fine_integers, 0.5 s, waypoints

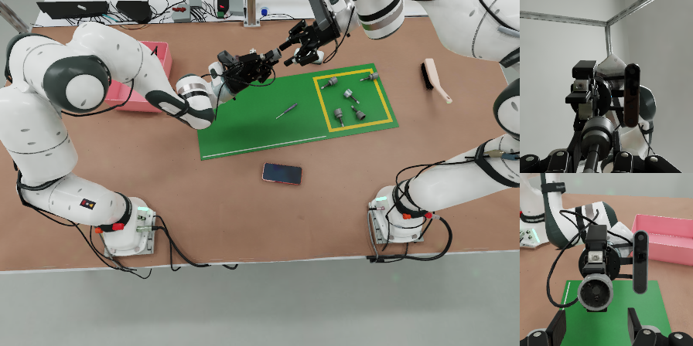R 434 -86 363, -14 83 -55, 99 17 1, 60. L 423 -46 366, 13 -83 54, -9 54 84, 32. Camera -174 26 1018, 31 -2 -95, -4 -100 1
43385,-8589,36330,-14580,-17344,-7961,6037,42343,-4617,36601,9928,792,1448,3206

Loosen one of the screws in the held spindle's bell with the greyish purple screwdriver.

42875,-7861,34127,-12933,-15172,-9465,5965,42343,-4617,36601,9926,804,1445,0
